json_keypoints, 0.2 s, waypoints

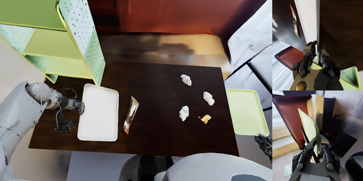R 238 -554 -20, 87 -5 -49, -49 0 -87, 5. L 336 475 132, 1 -45 -90, -3 89 -45, 5. Camera 138 215 866, 39 -2 -92, 1 -100 3
{"right": {"points": [134.0, -548.0, 39.0, 244.5, -554.4, -9.0, 232.2, -554.3, -30.8]}, "left": {"points": [334.7, 528.4, 239.9, 335.4, 486.2, 126.9, 336.2, 463.8, 138.1]}}

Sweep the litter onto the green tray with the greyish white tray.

{"right": {"points": [133.8, -548.8, 39.2, 243.1, -554.8, -11.0, 233.3, -554.7, -28.5]}, "left": {"points": [331.1, 512.2, 239.9, 332.9, 467.9, 127.9, 333.5, 450.0, 136.8]}}
